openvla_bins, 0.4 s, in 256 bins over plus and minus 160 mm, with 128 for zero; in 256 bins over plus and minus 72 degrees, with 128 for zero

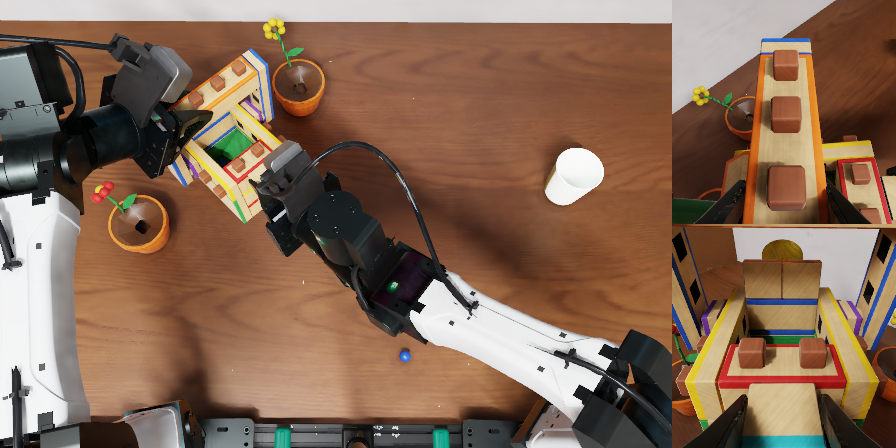R -88 -57 718, -66 -56 51, 73 -64 24, 32. L -166 -135 662, 61 -38 69, 68 70 -22, 31. Camera 901, 0 -34 -94

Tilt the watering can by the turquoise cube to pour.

128 129 132 128 128 128 86 128 128 128 128 128 128 0
